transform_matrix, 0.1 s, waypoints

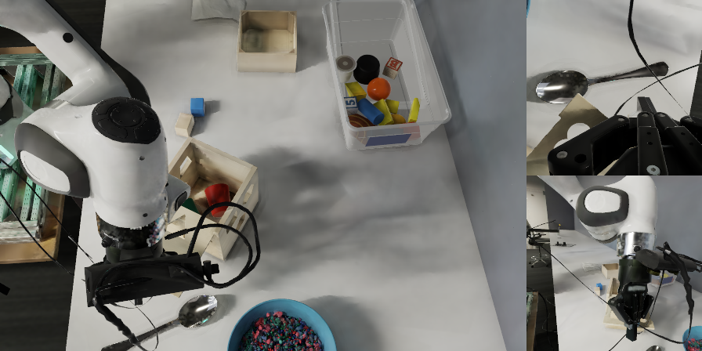R 351 -450 135, -17 -31 -94, -96 -17 23, 0. Camera 530 -640 884, 3 46 -89, 100 -7 0
matrix: 0.230 -0.959 -0.168 0.351 -0.937 -0.171 -0.306 -0.450 0.264 0.228 -0.937 0.135; gripper: 0.000

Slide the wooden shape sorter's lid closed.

matrix: 0.229 -0.960 -0.159 0.350 -0.940 -0.176 -0.293 -0.448 0.254 0.217 -0.943 0.138
